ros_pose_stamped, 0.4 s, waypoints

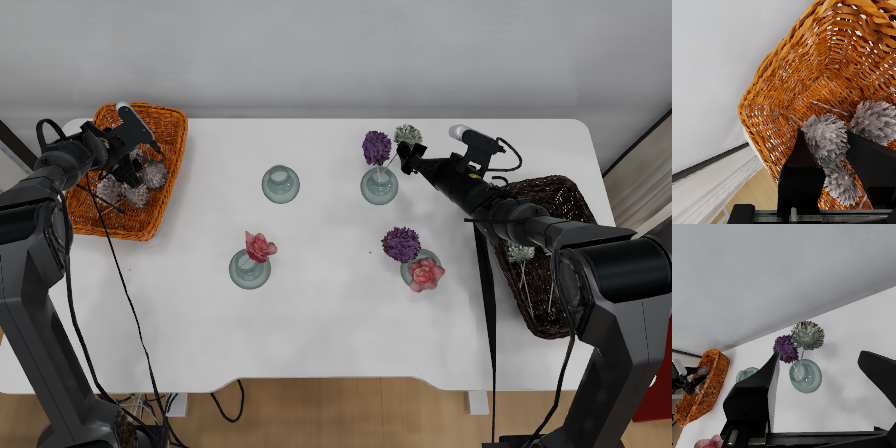R 501 -155 156, 79 37 -49, 5 -83 -55, 99. L 536 430 77, 53 8 -84, -62 -64 -45, 46. Camera 3 5 907, 43 0 -90, 2 -100 1
right_pose: {position: {x: 0.5015, y: -0.1555, z: 0.1561}, orientation: {x: -0.858, y: 0.104, z: -0.426, w: 0.269}}
right_gripper: {position: 0.0988}
left_pose: {position: {x: 0.5363, y: 0.4297, z: 0.0775}, orientation: {x: -0.873, y: 0.399, z: -0.237, w: 0.151}}
left_gripper: {position: 0.0464}

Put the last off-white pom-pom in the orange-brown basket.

right_pose: {position: {x: 0.5098, y: -0.1541, z: 0.1578}, orientation: {x: -0.854, y: 0.140, z: -0.421, w: 0.270}}
right_gripper: {position: 0.0994}
left_pose: {position: {x: 0.5469, y: 0.4341, z: 0.0634}, orientation: {x: -0.870, y: 0.396, z: -0.246, w: 0.161}}
left_gripper: {position: 0.0276}
